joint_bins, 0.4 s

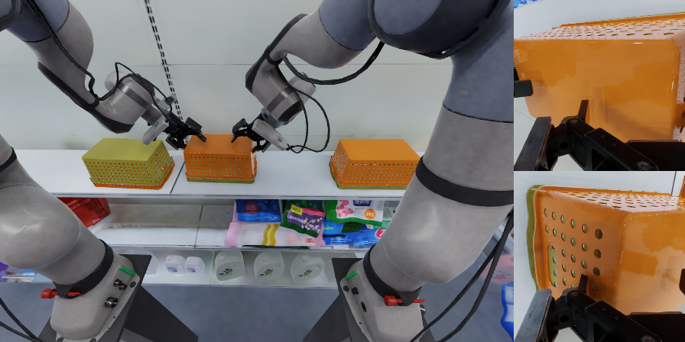R joints 37 12 -2 -130 75 148 -30, 451 18 134, 3 64 -77, -2 77 64, 88. L joints -28 5 20 -140 -62 131 44, 459 187 133, -1 -64 -77, 7 77 -64, 88. Camera -210 -63 643, 72 2 -69, 2 -100 -1

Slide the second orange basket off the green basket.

131 130 131 130 129 132 131 255 125 126 125 125 125 132 126 255
